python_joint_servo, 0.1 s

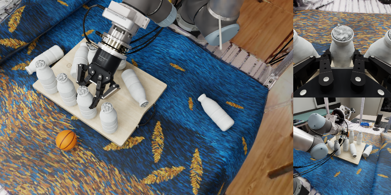R joints -28 -92 143 -190 -64 -20, 586 -22 104, 80 6 -60, 8 -100 0, 44. Camera 783 312 765, -42 -27 -87, -62 79 6
arm.servo_j([-0.492, -1.608, 2.492, -3.309, -1.120, -0.348])
arm.gripper.move(0.044)

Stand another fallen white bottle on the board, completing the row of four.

arm.servo_j([-0.491, -1.600, 2.497, -3.322, -1.121, -0.347])
arm.gripper.move(0.004)
